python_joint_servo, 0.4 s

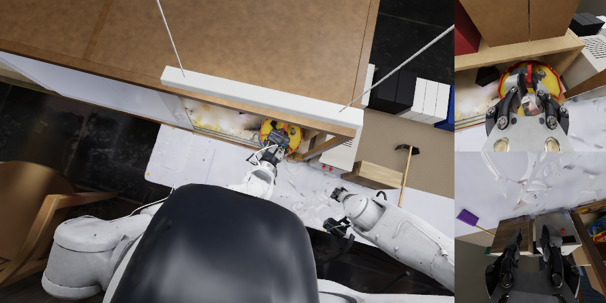R joints 65 -43 -107 -128 -116 -24 6, 290 -398 116, 24 -9 -97, 34 94 0, 40. L joints 72 -102 -34 -75 87 43 -14, 452 -140 137, 93 -23 -27, -24 -97 0, 8. Camera 183 0 1027, 17 4 -98, 25 -97 0
right.servo_j([1.136, -0.747, -1.873, -2.227, -2.024, -0.417, 0.102])
right.gripper.move(0.040)
left.servo_j([1.261, -1.784, -0.598, -1.305, 1.526, 0.742, -0.245])
left.gripper.move(0.008)

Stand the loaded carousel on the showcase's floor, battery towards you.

left.servo_j([1.192, -1.821, -0.640, -1.161, 1.442, 0.701, -0.138])
left.gripper.move(0.000)
